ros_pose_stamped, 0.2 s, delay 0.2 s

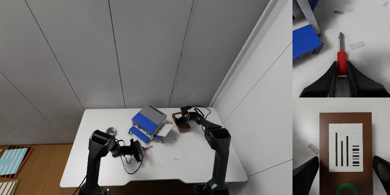R 501 -265 45, 41 11 -91, 26 -97 0, 95. L 281 55 17, 27 -73 -63, -94 -35 0, 16. Camera -84 59 985, 67 -3 -74, -3 -100 2
right_pose: {position: {x: 0.5011, y: -0.2654, z: 0.0447}, orientation: {x: -0.968, y: -0.127, z: -0.215, w: 0.026}}
right_gripper: {position: 0.0950}
left_pose: {position: {x: 0.2811, y: 0.0549, z: 0.0175}, orientation: {x: 0.740, y: -0.516, z: 0.354, w: 0.245}}
left_gripper: {position: 0.0156}

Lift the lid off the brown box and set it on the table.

right_pose: {position: {x: 0.5003, y: -0.2658, z: 0.0434}, orientation: {x: -0.968, y: -0.126, z: -0.215, w: 0.025}}
right_gripper: {position: 0.0872}
left_gripper: {position: 0.0000}
